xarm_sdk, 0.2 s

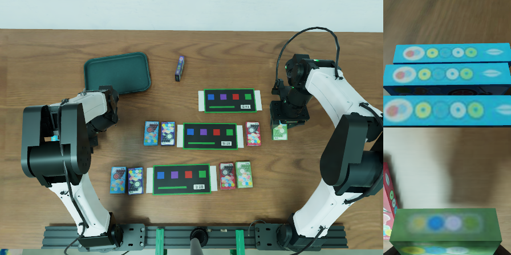R 332 -260 65, -19 2 -98, 0 -100 -2, 46. L 289 412 42, -22 81 -55, 97 24 -2, 82. Camera 65 32 799, 33 -1 -94, 0 -100 1
right.set_servo_cartesian([331.9, -259.9, 65.4, -178.9, 10.9, 0.2])
right.set_gripper_position(434)
left.set_servo_cartesian([289.4, 412.4, 42.2, -177.4, -56.8, 101.9])
left.set_gripper_position(770)

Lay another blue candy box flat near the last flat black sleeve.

right.set_servo_cartesian([323.5, -247.4, 43.2, -179.9, 17.7, -0.7])
right.set_gripper_position(414)
left.set_servo_cartesian([295.1, 402.5, 63.4, -180.3, -56.4, 104.6])
left.set_gripper_position(747)
